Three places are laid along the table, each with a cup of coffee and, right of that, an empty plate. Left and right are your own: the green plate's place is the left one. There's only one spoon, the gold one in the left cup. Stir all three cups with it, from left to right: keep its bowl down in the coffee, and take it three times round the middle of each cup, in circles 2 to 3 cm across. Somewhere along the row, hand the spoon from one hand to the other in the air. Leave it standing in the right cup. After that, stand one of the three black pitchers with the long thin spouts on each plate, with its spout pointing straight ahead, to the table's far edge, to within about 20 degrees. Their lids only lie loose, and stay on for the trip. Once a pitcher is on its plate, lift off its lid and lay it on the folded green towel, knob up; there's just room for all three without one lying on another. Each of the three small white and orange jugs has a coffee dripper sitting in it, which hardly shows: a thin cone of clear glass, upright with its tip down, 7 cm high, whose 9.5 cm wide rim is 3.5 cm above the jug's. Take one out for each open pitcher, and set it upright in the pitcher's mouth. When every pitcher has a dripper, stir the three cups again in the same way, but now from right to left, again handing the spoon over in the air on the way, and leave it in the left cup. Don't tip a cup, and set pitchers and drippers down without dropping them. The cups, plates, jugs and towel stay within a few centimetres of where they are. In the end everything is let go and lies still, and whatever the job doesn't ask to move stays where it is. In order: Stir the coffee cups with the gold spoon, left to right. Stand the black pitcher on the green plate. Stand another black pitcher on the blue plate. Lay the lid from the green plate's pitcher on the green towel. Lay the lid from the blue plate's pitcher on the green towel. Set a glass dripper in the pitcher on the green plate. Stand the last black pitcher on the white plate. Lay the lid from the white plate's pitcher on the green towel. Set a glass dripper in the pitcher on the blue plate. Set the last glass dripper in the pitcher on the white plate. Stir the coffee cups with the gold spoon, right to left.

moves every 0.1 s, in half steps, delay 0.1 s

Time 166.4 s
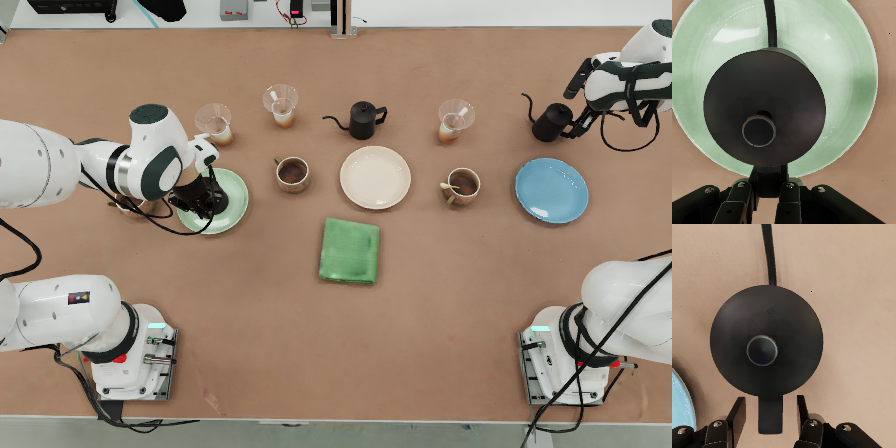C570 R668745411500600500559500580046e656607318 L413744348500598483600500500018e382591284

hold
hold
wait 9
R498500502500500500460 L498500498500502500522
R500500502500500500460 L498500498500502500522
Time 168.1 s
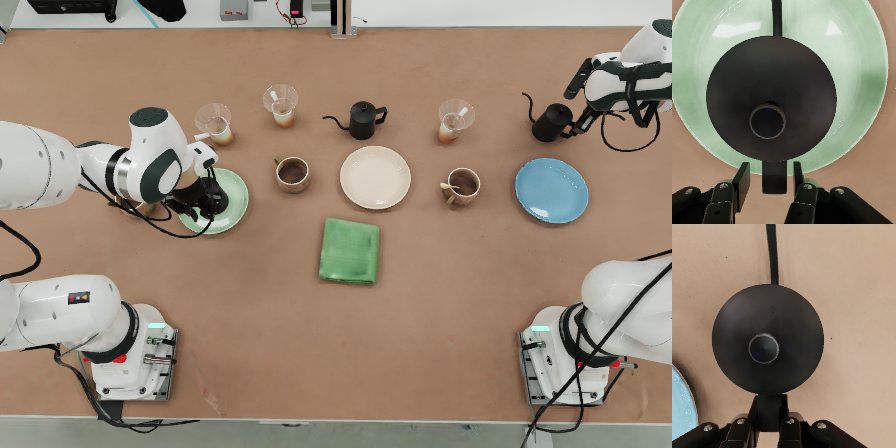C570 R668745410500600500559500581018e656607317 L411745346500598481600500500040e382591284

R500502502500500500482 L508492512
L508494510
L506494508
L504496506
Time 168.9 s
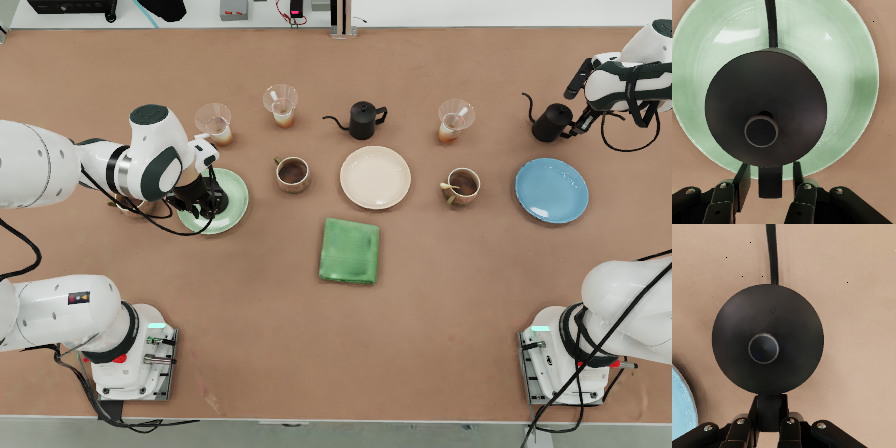C570 R668745410500600500559500581018e656607317 L412744348500599483600500500040e382591283

R500498502 L500462496
R500496502 L500428496
R498464494500504500490 L500394502502506498500
R496432486500506500490 L500370506508512494500
R483410440500526500490 L500388516518538486500
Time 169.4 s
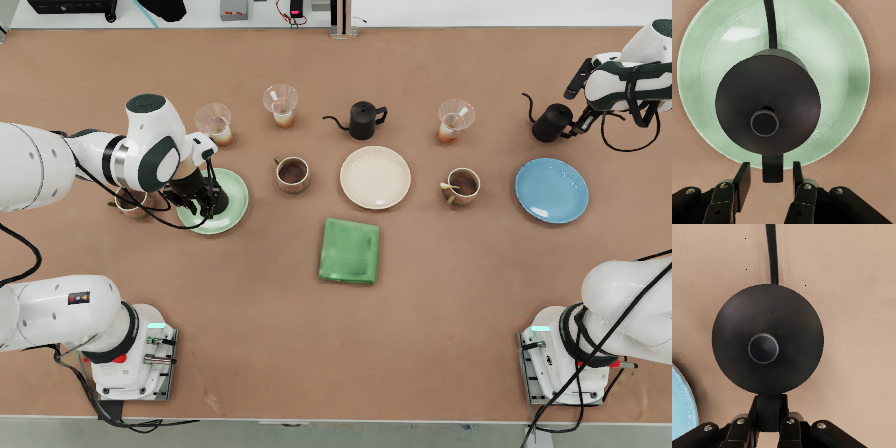C570 R668744410500600499559500581018e655606316 L412737349500598481600500497040e382591278

R466396396502546500490 L500416522526562476500
R446416339502572500490 L498450528534586471500
R433442295502586500490 L496478530538600469500
R425468273502596498490 L495498536544604471500
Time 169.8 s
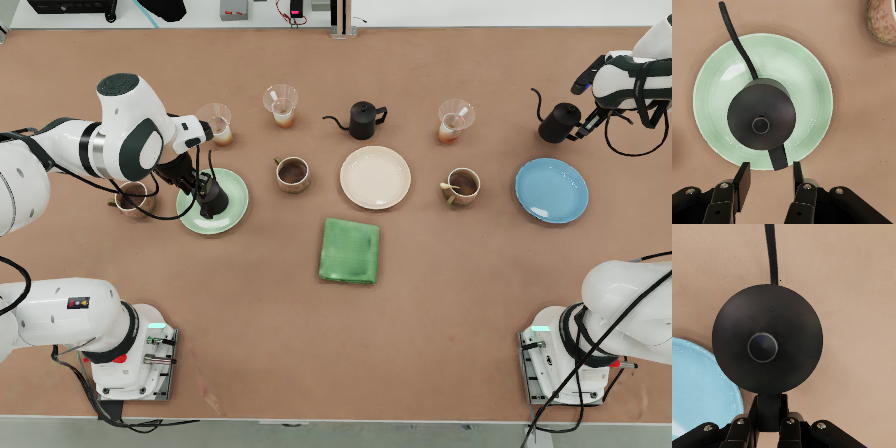C570 R664734398499600498575502566018e648598305 L412724355506600492592492463040e381592265

R423482273506600496490 L497506536548604475500
R429498299508594496490 L502522528542584483500
R433506323510588494490 L508534520534564487500
R454514381512566494490 L514546510520538494500
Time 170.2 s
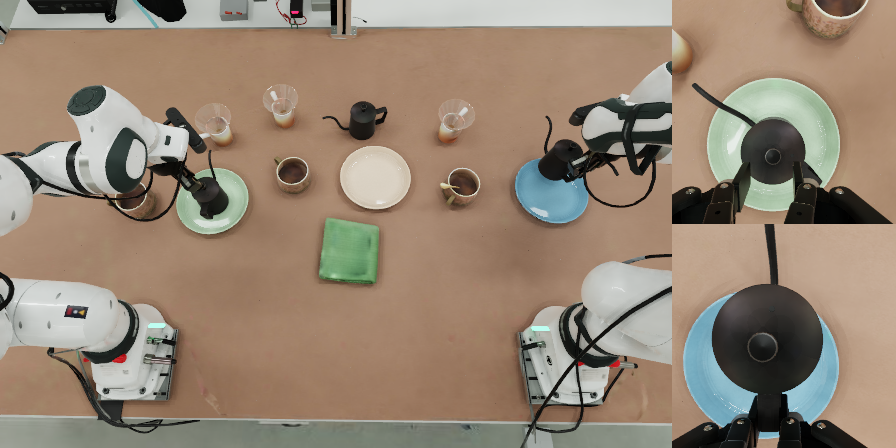C570 R652734365498600494597503525018e633590284 L411724363517598508560496420040e376591264

R471518428512546494490 L516554504510520496500
R488522474512528498490 L514548500504506496500
R492524502512518500490 L512540500
R494526516510512502490 L508526498
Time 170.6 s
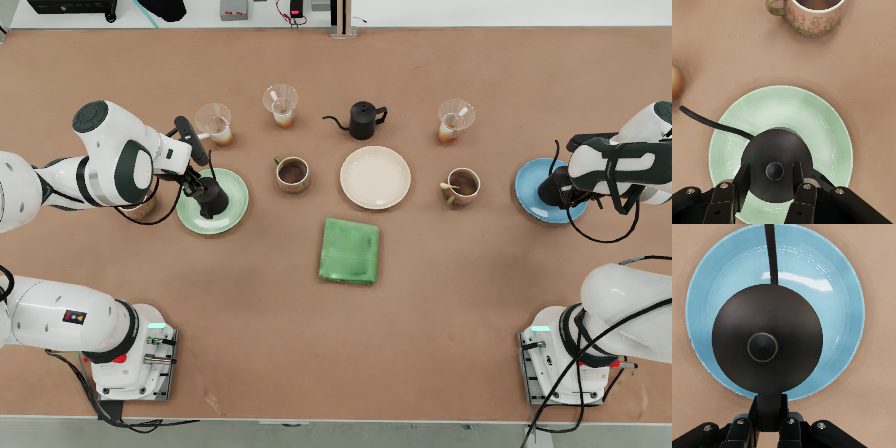C570 R648739351501600496600499505018e626590273 L412730364520597512549501413040e375591270

R492530520508510502490 L506514498
R490530520506508504490 L506506498
R492528520506508504490 L506502500
R494520520506508502490 L506502498
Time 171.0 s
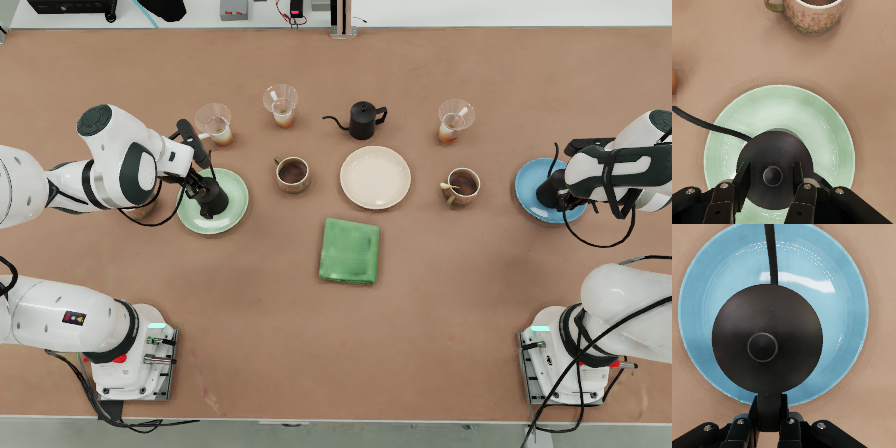C570 R648742350501600497600499503018e628590276 L413732364520597512549500413040e376590273

R498512520506508502490 L502504496
R498508518504506502490 L500504496
R498506516504506502490 L496504496
R498506516504506502490 L496502498
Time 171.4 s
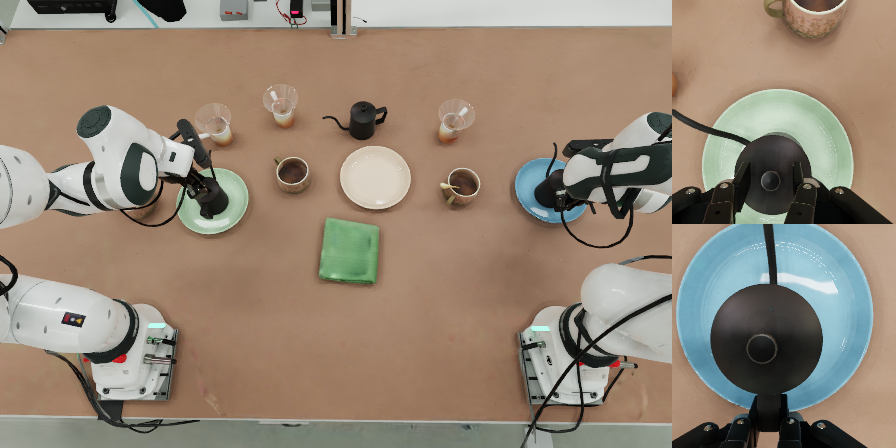C570 R648743351501600498600499503018e629590278 L414732364521597512550500413040e375590274

R498506516504506502490
R498506514504506502490
R498504512
R498502508
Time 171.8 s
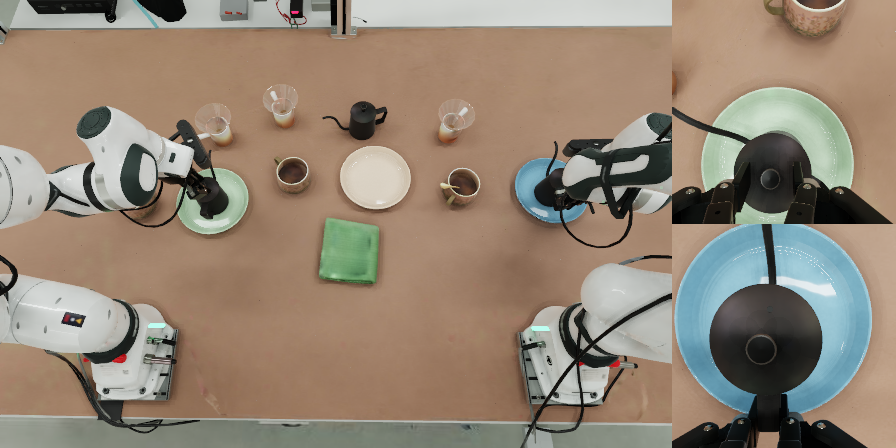C570 R648744352501600499600499501018e629590279 L413733364521597512550500413040e375590274

R496502506
R496502506
R496502504
hold
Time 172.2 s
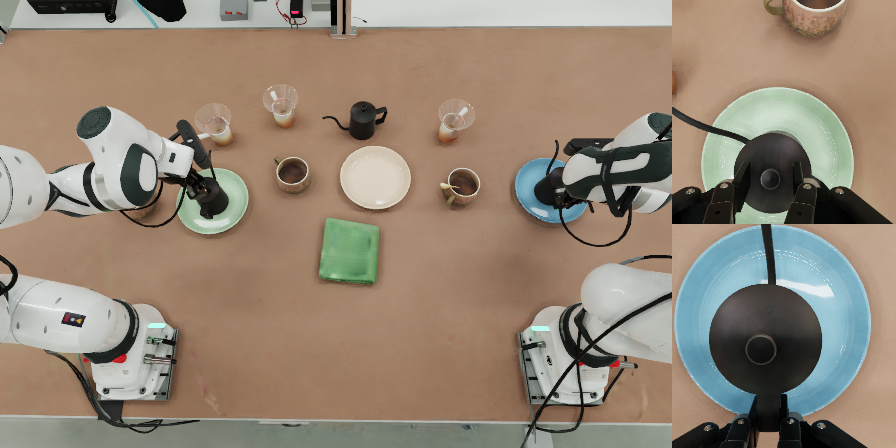C570 R648744353500600500600500500018e630590279 L413733364521597512550500413040e375590274

hold
hold
hold
hold
R498500498500500500522 L500500500500500500460
